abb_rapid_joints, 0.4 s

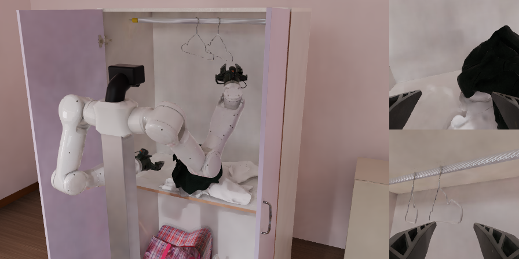R joints -51 -79 96 -98 23 20 22, 609 -192 694, 78 37 50, 43 -90 0, 43. L joints 108 -86 -84 -101 8 -2 1, 478 156 202, 99 -11 -12, -13 -98 -17, 78. Camera -1102 -877 944, 85 44 -29, 46 -89 0
T_ROB_R: MoveAbsJ [-51.1,-78.9,95.9,-97.8,23.3,20.2,22.4], vmax, fine, tool0;
T_ROB_R: g_MoveTo 43.2;
T_ROB_L: MoveAbsJ [107.8,-86.1,-84.0,-100.7,8.0,-1.5,1.3], vmax, fine, tool0;
T_ROB_L: g_MoveTo 78.2;

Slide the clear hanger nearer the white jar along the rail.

T_ROB_R: MoveAbsJ [-47.9,-77.9,95.7,-92.8,25.1,19.3,26.2], vmax, fine, tool0;
T_ROB_R: g_MoveTo 42.8;
